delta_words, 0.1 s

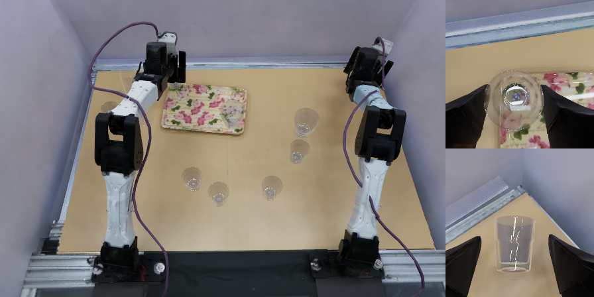R 522 895 836, 55 32 77, 81 2 -59, 82. L -180 851 796, 12 50 86, 99 0 -14, 62. Camera 972, -1 87 49, 100 1 0

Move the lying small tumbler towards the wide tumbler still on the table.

R left 4 down 6 away 2 tipnear 1 open 1 L right 4 down 3 away 1 tipaway 0 close 11
